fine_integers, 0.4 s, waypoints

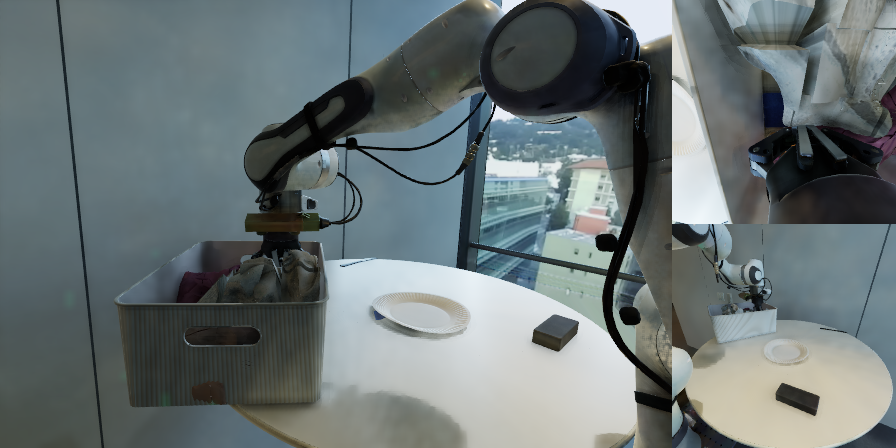R 631 103 74, -1 0 -100, 59 81 -1, 0. Camera 35 477 339, 74 -65 -16, -66 -75 3
63137,10284,7404,-9749,-29737,99,0

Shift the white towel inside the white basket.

62885,9683,10330,-9966,-29116,-229,4004
